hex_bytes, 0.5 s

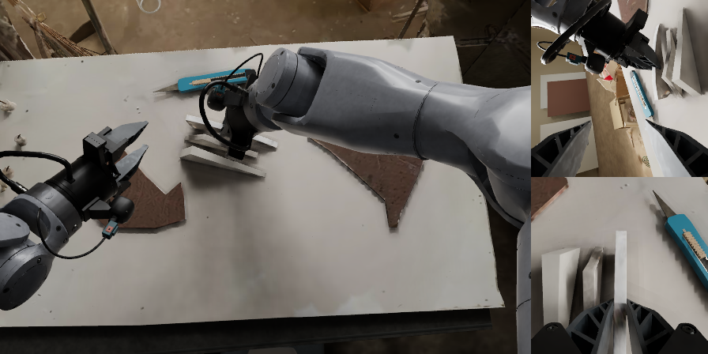R -81 822 296, -47 87 12, 25 0 97, 10. L -191 690 237, 51 42 75, -19 90 -38, 50. Camera 850, -1 97 25, 100 1 0

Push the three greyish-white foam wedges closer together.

7FA8017FC7EB8147F9AFF800800800800800800592
